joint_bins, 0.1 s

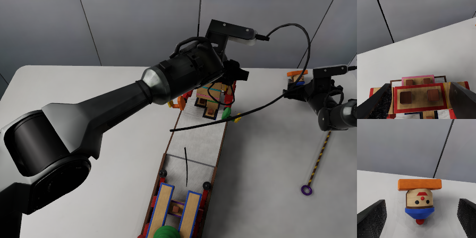R joints -12 132 -65 -12 -41 -2, 556 -391 55, 93 -5 -37, 0 -99 13, 77. L joints -49 121 -111 31 47 -46, 435 -73 223, 69 -20 -70, -28 -96 0, 63. Camera -35 5 665, 58 1 -81, 1 -100 0

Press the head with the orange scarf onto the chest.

123 132 119 107 130 143 211 128 128 128 128 128 129 170
